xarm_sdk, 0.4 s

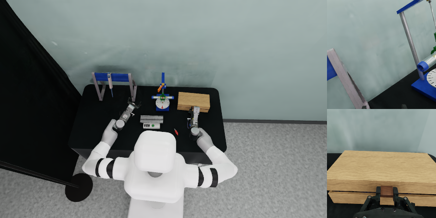R 581 -234 72, 96 -2 -27, -2 -100 0, 24. L 585 226 126, 95 -31 -9, -32 -88 -36, 69. Camera -157 -39 1333, 49 3 -87, 8 -100 1
right.set_servo_cartesian([581.2, -233.9, 72.4, 179.9, -74.6, -1.1])
right.set_gripper_position(294)
left.set_servo_cartesian([584.5, 226.3, 126.3, -104.7, -68.2, -94.3])
left.set_gripper_position(850)

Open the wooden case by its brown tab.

right.set_servo_cartesian([597.9, -234.8, 119.6, 179.9, -74.7, -1.2])
right.set_gripper_position(250)
